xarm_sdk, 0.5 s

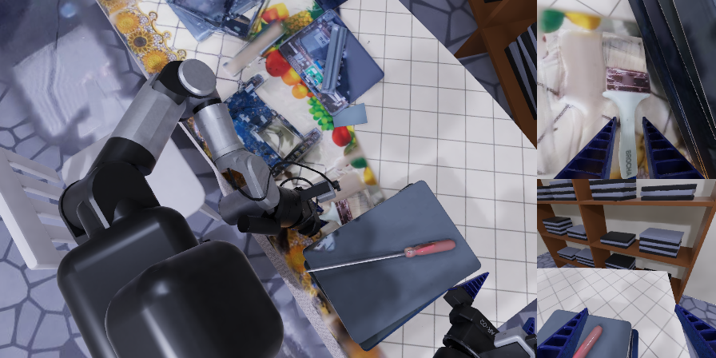R 497 -289 307, 95 17 -26, 18 -98 -1, 103. L 352 14 35, 57 -37 -73, -24 -93 28, 34. Camera 170 -7 1012, 11 18 -98, 85 -53 0
right.set_servo_cartesian([497.5, -288.6, 307.0, -177.9, -75.0, 8.2])
right.set_gripper_position(850)
left.set_servo_cartesian([351.9, 13.8, 35.2, 159.3, -38.4, -1.5])
left.set_gripper_position(276)

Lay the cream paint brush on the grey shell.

right.set_servo_cartesian([497.7, -288.6, 306.9, -177.7, -75.0, 8.0])
left.set_servo_cartesian([351.0, 13.1, 29.1, 159.0, -38.5, -1.1])
left.set_gripper_position(282)
